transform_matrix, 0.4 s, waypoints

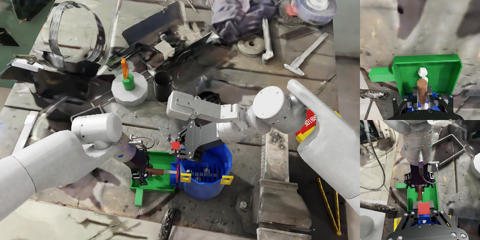R 445 139 212, -8 70 -71, 99 11 0, 18. L 434 218 51, 3 -31 -95, 99 11 0, 16. Camera 169 87 879, 46 7 -89, 16 -99 0
right matrix: -0.078 0.994 -0.077 0.445 0.701 0.109 0.705 0.139 0.709 0.001 -0.705 0.212; gripper: 0.018
left matrix: -0.105 0.994 0.031 0.434 0.946 0.110 -0.306 0.218 -0.308 -0.002 -0.951 0.051; gripper: 0.016

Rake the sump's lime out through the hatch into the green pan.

right matrix: -0.073 0.995 -0.073 0.445 0.704 0.103 0.703 0.139 0.707 0.000 -0.707 0.212; gripper: 0.000
left matrix: -0.147 0.989 0.021 0.429 0.975 0.148 -0.168 0.213 -0.169 -0.004 -0.986 0.062; gripper: 0.000
